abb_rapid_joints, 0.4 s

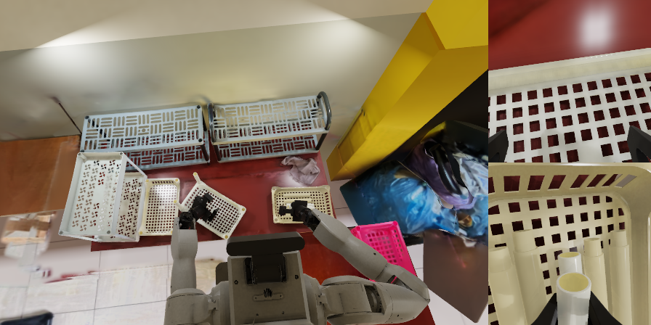R joints 11 -53 29 122 25 -41 38, 391 -214 65, 45 20 -87, 89 -18 42, 19. L joints -19 13 4 -112 -22 33 55, 443 198 55, 50 -50 -71, -72 -70 0, 87. Camera 80 45 1431, 39 -2 -92, -8 -100 -1
T_ROB_R: MoveAbsJ [11.4,-53.2,28.7,122.1,24.9,-40.7,37.8], vmax, fine, tool0;
T_ROB_R: g_MoveTo 18.9;
T_ROB_L: MoveAbsJ [-19.2,13.5,3.7,-111.8,-22.3,32.9,55.4], vmax, fine, tool0;
T_ROB_L: g_MoveTo 86.8;

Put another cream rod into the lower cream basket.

T_ROB_R: g_MoveTo 44.4;
T_ROB_L: g_MoveTo 88.0;
